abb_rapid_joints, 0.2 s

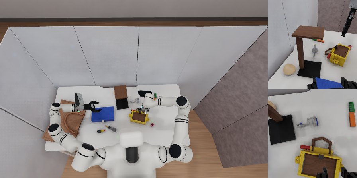R joints 86 77 19 84 91 -61 -103, 366 -100 169, 13 1 -99, -6 -100 -2, 36. L joints -36 -71 -51 -29 30 -79 111, 404 256 197, 29 -76 -58, -93 -36 1, 62. Camera -106 12 1395, 49 -3 -87, -3 -100 2
T_ROB_R: MoveAbsJ [86.0,76.6,18.6,83.7,90.7,-60.7,-102.9], vmax, fine, tool0;
T_ROB_R: g_MoveTo 35.6;
T_ROB_L: MoveAbsJ [-35.7,-71.4,-50.7,-29.4,30.3,-79.0,110.7], vmax, fine, tool0;
T_ROB_L: g_MoveTo 62.0;

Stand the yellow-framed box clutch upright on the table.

T_ROB_R: MoveAbsJ [86.3,82.4,19.8,70.8,96.3,-63.7,-108.4], vmax, fine, tool0;
T_ROB_R: g_MoveTo 34.1;
